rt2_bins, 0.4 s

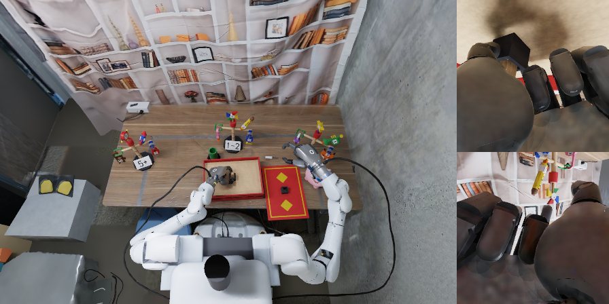R 461 -279 329, 40 65 -64, -85 1 -52, 38, tips -40 -141 234, -38 -188 234, -9 -140 134, 11 -142 126, 27 -153 114. L 443 -22 85, 3 -50 -86, 98 19 -8, 34, tips -41 147 228, -41 192 229, -13 148 138, 9 151 137, 24 157 120. Camera -110 -33 1416, 47 2 -88, 0 -100 -2

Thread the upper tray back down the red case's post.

0 128 128 128 128 128 128 158 128 128 128 128 128 128 128 128 128 128 128 128 128 128 128 128 128 118 128 128 128 255 128 128 128 128 128 128 128 128 128 128 128 128 128 128 128
